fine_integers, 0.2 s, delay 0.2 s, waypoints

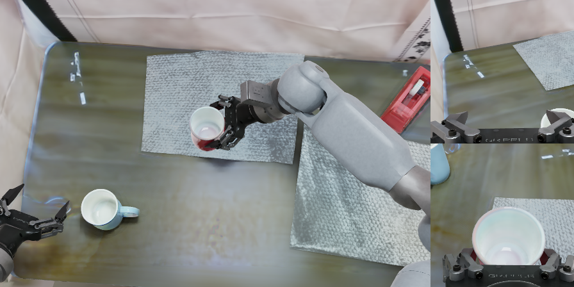R 484 35 85, -6 65 -76, 100 9 0, 79. L 298 349 166, 78 -21 -59, -27 -96 -1, 102. Camera 96 -14 1253, 29 2 -96, 7 -100 0
48411,3495,8477,-17204,-18751,-6304,7898,29780,34919,16635,26800,-3794,13600,10180

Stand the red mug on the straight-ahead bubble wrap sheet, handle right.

56604,1070,7477,-20423,-16015,-7615,3836,29781,34919,16635,26800,-3794,13600,10180
